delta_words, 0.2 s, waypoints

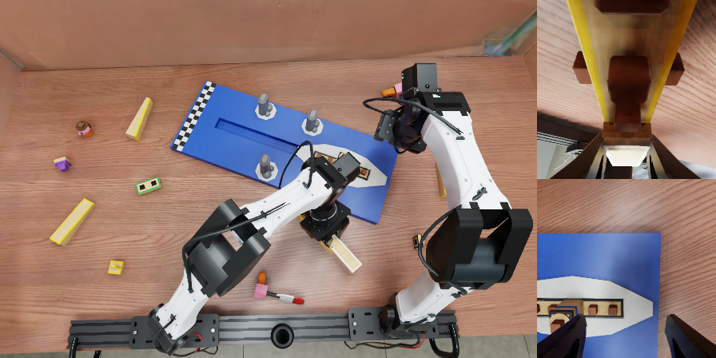R 296 748 388, 8 96 26, 93 2 -36, 57. L 150 838 164, 29 86 -41, 77 5 64, 31. Camera 909, 0 93 36, 100 0 0

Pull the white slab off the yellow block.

R right 0 open 1 L left 7 up 48 away 7 tipaway 10 cw 6 tipright 4 close 13
